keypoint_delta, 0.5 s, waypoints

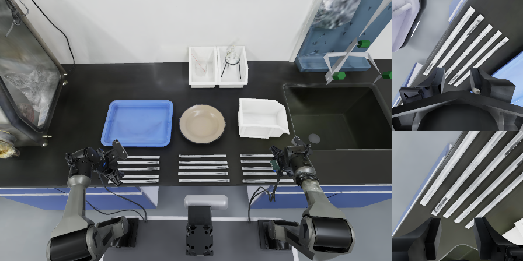R 342 868 322, 17 97 19, -60 -5 80, 40. L -320 839 299, 14 97 19, -60 -7 79, 38. Camera 970, -1 87 49, 100 1 0

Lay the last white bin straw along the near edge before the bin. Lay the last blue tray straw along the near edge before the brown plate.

R523480472509498507486502499 L457502485495504494517496502
